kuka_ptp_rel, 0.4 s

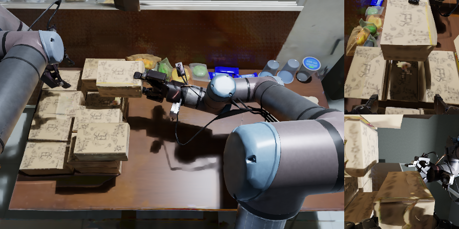R joints 95 -62 103 -55 19 -76, 575 128 217, 25 96 8, -2 -8 100, 73. L joints 91 -77 92 -106 -115 -91, 578 341 240, 2 -42 -91, -100 -5 1, 87. Camera 43 11 947, 49 -1 -87, 0 -100 1

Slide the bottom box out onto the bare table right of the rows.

R: PTP_REL {A1 0.08, A2 0.03, A3 -0.04, A4 0.06, A5 0.07, A6 -0.04}
R: GRIP(72.6)
L: PTP_REL {A1 0.04, A2 -0.06, A3 -0.08, A4 0.13, A5 0.00, A6 0.05}
L: GRIP(87.6)
